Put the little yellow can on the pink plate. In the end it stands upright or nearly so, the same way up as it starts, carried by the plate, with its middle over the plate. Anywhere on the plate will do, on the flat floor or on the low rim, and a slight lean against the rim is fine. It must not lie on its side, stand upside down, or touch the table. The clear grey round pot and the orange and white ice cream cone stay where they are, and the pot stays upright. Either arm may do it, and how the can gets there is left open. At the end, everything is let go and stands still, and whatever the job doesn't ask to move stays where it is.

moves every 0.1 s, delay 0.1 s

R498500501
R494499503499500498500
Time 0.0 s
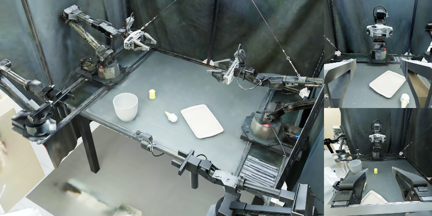C542 R557683527410502544544496590065 L487680570587493451549504587065

R486498507497500495500
R477495511496499493500
R469493514495499491500
R463494518494499489500
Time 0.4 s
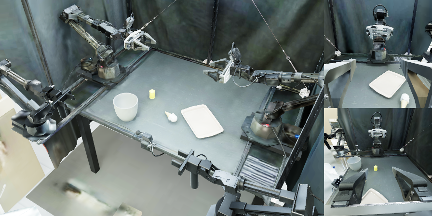C542 R552685530411512544543496590065 L487680570587493451549504587065

R457498521493500488500
R451502523492500486500
R447507524491499485500
R444513525490499484500
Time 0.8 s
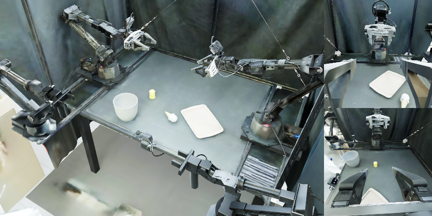C542 R540688537414529542543497590065 L487680570587493451549504587065

R443520524490499484500
R444526524491499484500
R445531522491499484500
R448536519491499484500
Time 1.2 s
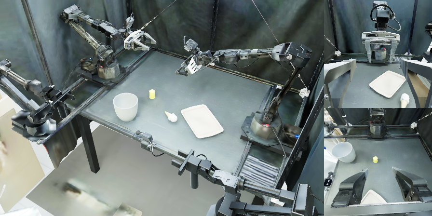C542 R519701548425557535542500591065 L487680570587493451549504587065

R453538517491499485500
R458539514491499486500
R463537512492499487500
R468534509494499489500
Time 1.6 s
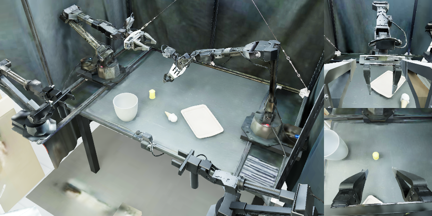C542 R505721555440576526542502591065 L487680570587493451549504587065

R473528507495499491500
R478521505497499493500
R482510503498499496500
R486499501
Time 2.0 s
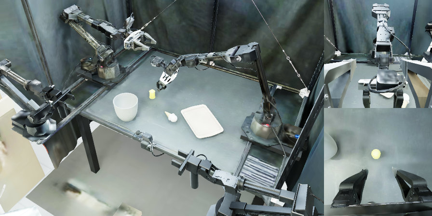C542 R499737558453586519542503591065 L487680570587493451549504587065

R489489500
R490482500501500503500
R491479500502500504500
R491480499502500504500
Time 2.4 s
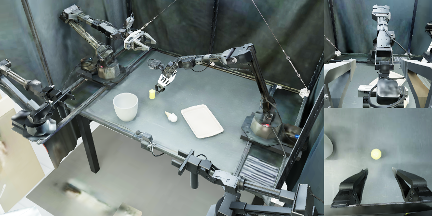C542 R498741558456588518542503591065 L487680570587493451549504587065

R491479499502499504500
R491480498502499504500
R493482500501500504500
R496484500501500503500
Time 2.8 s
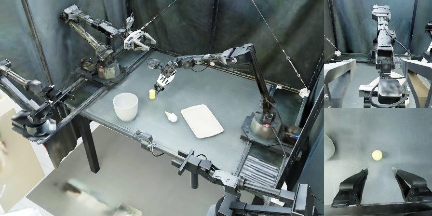C542 R497740558455587518542503591065 L487680570587493451549504587065

R497487501
R498491501
R499495500
hold
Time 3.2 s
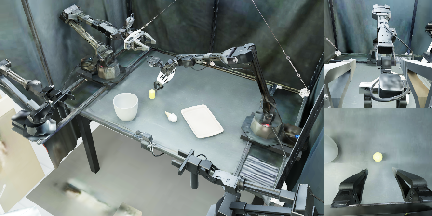C542 R495736558453586519542503591065 L487680570587493451549504587065

hold
hold
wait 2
R493511504
R478533510
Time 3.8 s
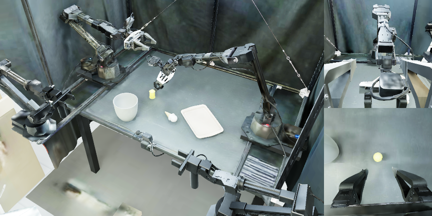C542 R495735558452586519542503591065 L487680570587493451549504587065

R467558515
R472563511
R484542506
R494521502
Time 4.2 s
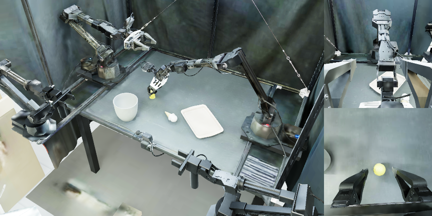C542 R486748562452586519542503591065 L487680570587493451549504587065

R499512500
R501511500
R501511499
R501511499
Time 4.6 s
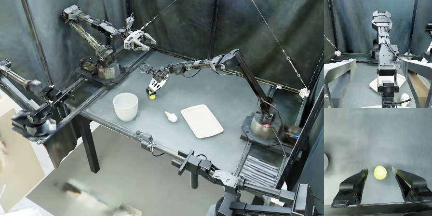C542 R485750562452585519542503591065 L487680570587493451549504587065

R501508499
R500504499
R500502500
hold
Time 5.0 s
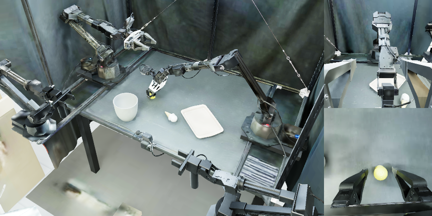C542 R485752562453586519542503591065 L487680570587493451549504587065

hold
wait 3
R501500500500500500460
R500500500500500500460
R500500500500500500464
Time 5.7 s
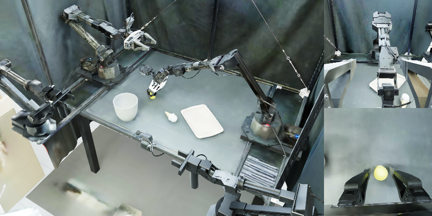C542 R485752562453586519542503591041 L487680570587493451549504587065

R500500500500500500484
R500500500500500500488
R501500500500500500489
R500500500500500500489
R502489498
R505476497
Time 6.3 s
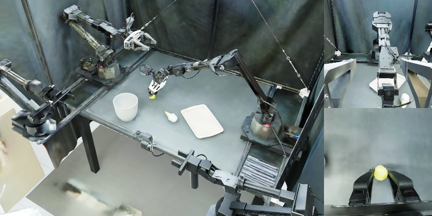C542 R485752562453586519542503591027 L487680570587493451549504587065

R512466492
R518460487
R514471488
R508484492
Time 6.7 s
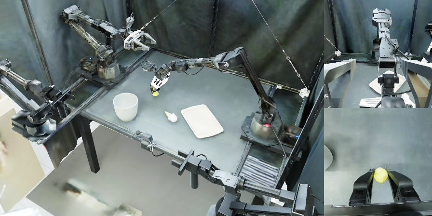C542 R488745561453586519542503591026 L487680570587493451549504587065

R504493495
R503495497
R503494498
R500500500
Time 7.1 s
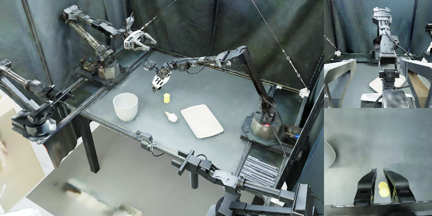C542 R490742559453586519542503591016 L487680570587493451549504587065

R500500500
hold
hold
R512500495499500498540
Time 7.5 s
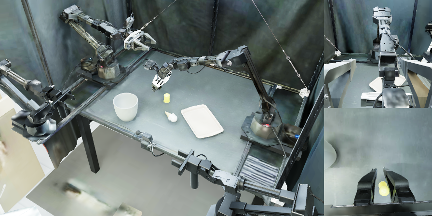C542 R490742559453586519542503591016 L487680570587493451549504587065

R525499490498500497540
R533498487498500495536
R533497489498500496516
R529499491498500496506
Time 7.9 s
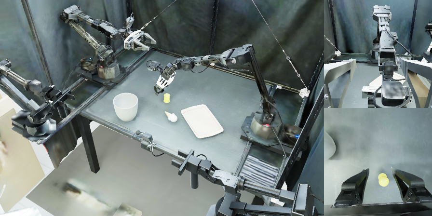C542 R496741556455588517542503591058 L487680570587493451549504587065

R525501493498501496500
R521502495498501497500
R519502497499500497500
R516502499
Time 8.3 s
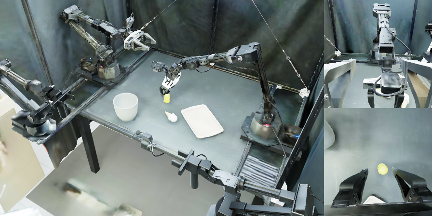C542 R505740551459590515542504591064 L487680570587493451549504587065

R513503500499501498500
R512503500
R512503500499501498500
R511503500
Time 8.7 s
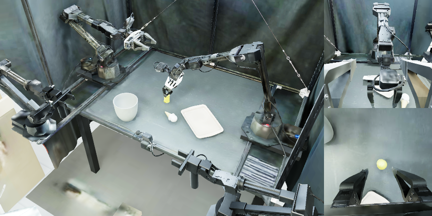C542 R508740550460590515542504591064 L487680570587493451549504587065

R510502501
R508504502
R505503503
R503503503
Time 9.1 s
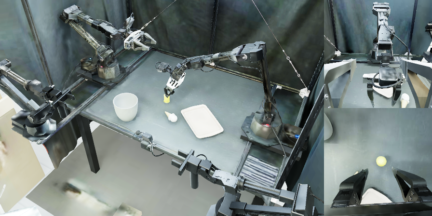C542 R510740549461591515543504590064 L487680570587493451549504587065

R503504503
R503504503
R502503503
R501503501
R501502500
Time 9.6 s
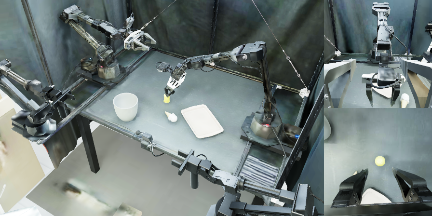C542 R511740550461591515543504590064 L487680570587493451549504587065

R500502500
R500502500
R500502500
R500502500
R500502500
R500502500
R500502500
hold
R495514503
R486537509
R483545512
R487528510
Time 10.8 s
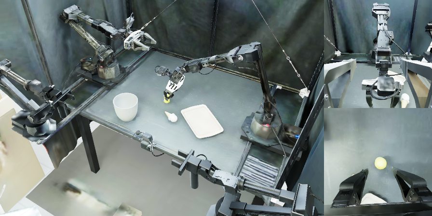C542 R509749551463592514543504590064 L487680570587493451549504587065

R492508506
R494497504
R495496503
R495496503
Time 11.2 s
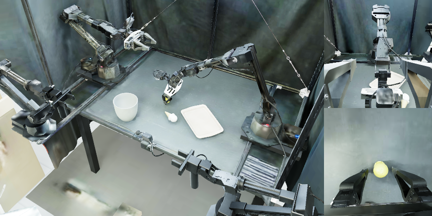C542 R508754552463592514543504590064 L487680570587493451549504587065

R495496503
R497496502
R498498501
hold
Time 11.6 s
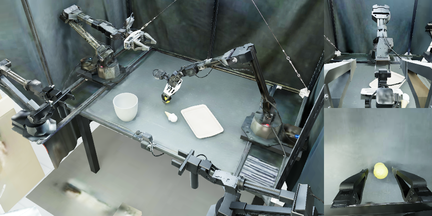C542 R507753553462591514543504590064 L487680570587493451549504587065

hold
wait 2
R500500500500500499460
R500500500500500499460
R500500500499500499470
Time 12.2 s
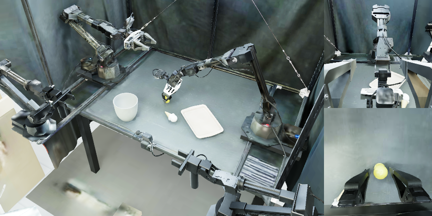C542 R507753553462591515543503590041 L487680570587493451549504587065

R501501499499500500490
R501501500500500500493
R500500500500500500494
R501501499500500500494
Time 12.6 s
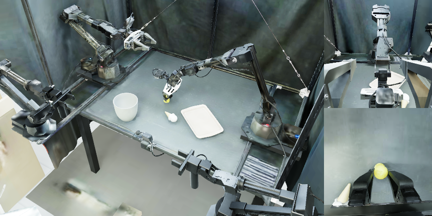C542 R506753553462591514543504590028 L487680570587493451549504587065

R501501499500499500504
hold
R502502499
hold
hold
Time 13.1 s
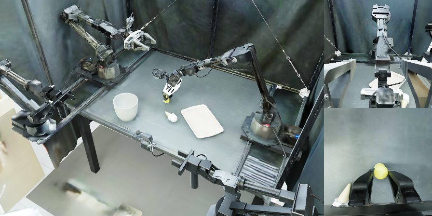C542 R506753553461591514543504590028 L487680570587493451549504587065

R504489498
R505476497
R512466491
R516461486
R512473489
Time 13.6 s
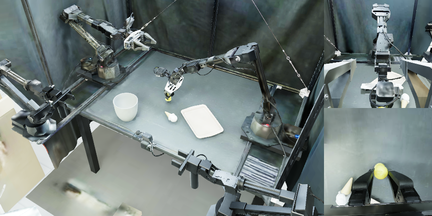C542 R509749552463592513542504590028 L487680570587493451549504587065

R505484494
R500493496
R499495497
R498494497
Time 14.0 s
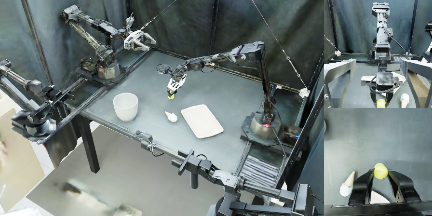C542 R512743550462592514543504590028 L487680570587493451549504587065

R498494497
R498495497
R499497498
R499498499
hold
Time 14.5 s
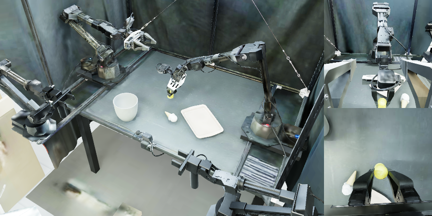C542 R511742549462591514542504590028 L487680570587493451549504587065

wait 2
R511499491
R523500482500498500500
R530500475
R532501473500497500500
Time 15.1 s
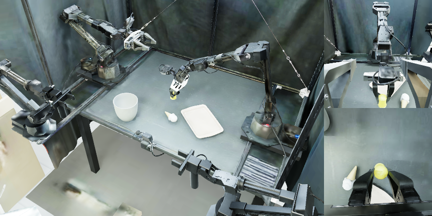C542 R515742547462591514542504590028 L487680570587493451549504587065

R530502474500496499500
R530503475500496499500
R532505474500496500500
R531505475500497500500
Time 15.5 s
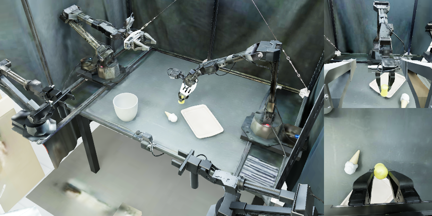C542 R527741536461591512539504592028 L487680570587493451549504587065

R531507474500497500500
R531509474500496499500
R530510476500497499500
R520509484
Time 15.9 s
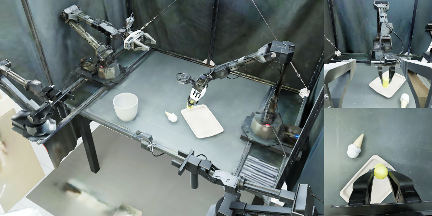C542 R537741527460591511535504594028 L487680570587493451549504587065

R514514489
R512519491499499498500
R511520492
R510519493
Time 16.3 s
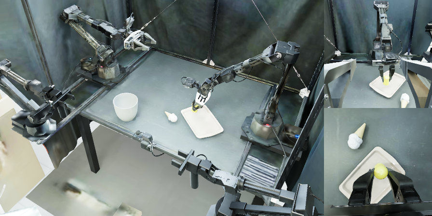C542 R542744523459591511534504594028 L487680570587493451549504587065

R508518494
R508517494499498498500
R507517495499498497500
R508517496499499497500
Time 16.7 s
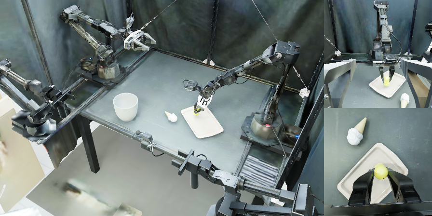C542 R544747521458590511533504594028 L487680570587493451549504587065

R507515496499500497500
R506515497499499497500
R505516498499499497500
R504515499499500497500
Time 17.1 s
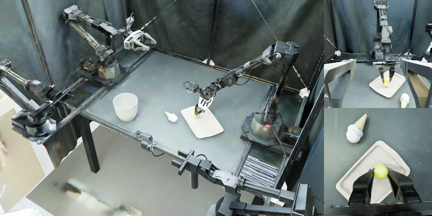C542 R545749521458590510532504595028 L487680570587493451549504587065

R504513499499500497500
R504511499499500497500
R505511498499500497500
R505510499499500497500
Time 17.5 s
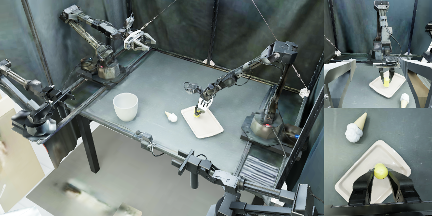C542 R545750521458590510532504595028 L487680570587493451549504587065

R505510498499500497500
R503507499
R502505499
R501502500
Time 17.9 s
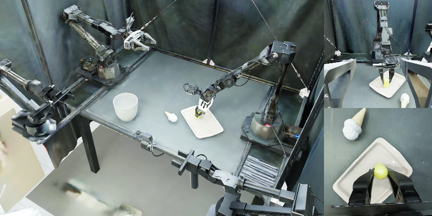C542 R545752520460591510532504594028 L487680570587493451549504587065

hold
hold
hold
R500500500500500500529
R500500500500500500529
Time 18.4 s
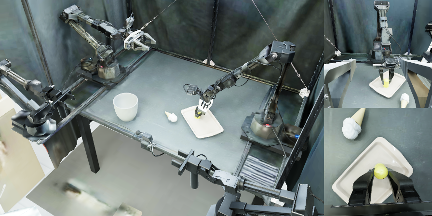C542 R546752520460591510532504594032 L487680570587493451549504587065

R501496500500500500519
R503493499
R509476497
R514461495
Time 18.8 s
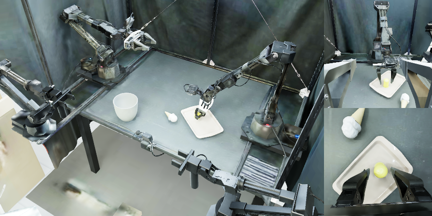C542 R547751520461592509533504594056 L487680570587493451549504587065

R516454493
R517456493
R511472495
R505486498
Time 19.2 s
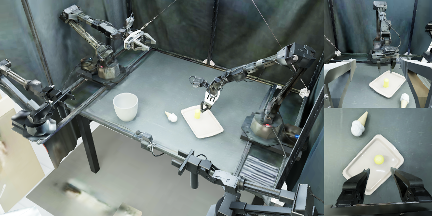C542 R552737518461591510533504594056 L487680570587493451549504587065

R499494500
R498497500
R497497501
R497496501
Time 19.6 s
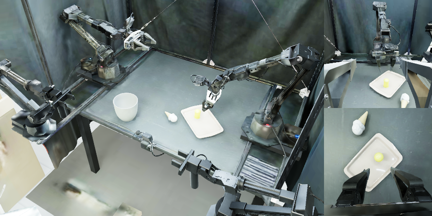C542 R554736517461592509533504594056 L487680570587493451549504587065

R497496501
R497497501
R497497501
R498497501
R498498500
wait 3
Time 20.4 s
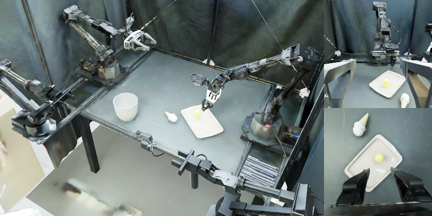C542 R553735517460591510533504594056 L487680570587493451549504587065

hold
hold
hold
hold
